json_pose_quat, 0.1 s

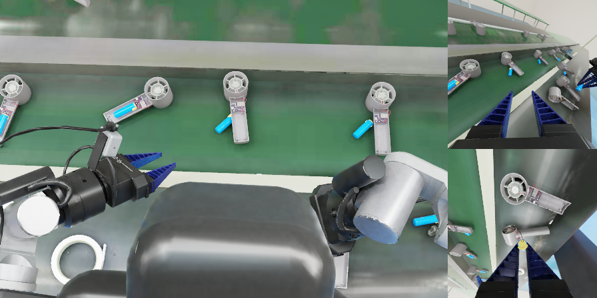R 245 -171 116, 5 22 -97, -96 -26 -11, 15. L 368 109 127, 58 -72 -39, -60 -69 40, 44. Camera 7 -23 1143, 36 2 -93, 5 -100 0
{"right": {"position": [0.245, -0.171, 0.116], "rotation": [0.105, -0.792, 0.600, 0.045], "gripper": 0.015}, "left": {"position": [0.368, 0.109, 0.127], "rotation": [0.345, 0.812, -0.185, 0.433], "gripper": 0.044}}

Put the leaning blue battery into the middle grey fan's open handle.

{"right": {"position": [0.264, -0.151, 0.119], "rotation": [0.188, -0.814, 0.547, 0.047], "gripper": 0.000}, "left": {"position": [0.346, 0.054, 0.132], "rotation": [0.415, 0.781, -0.204, 0.420], "gripper": 0.043}}
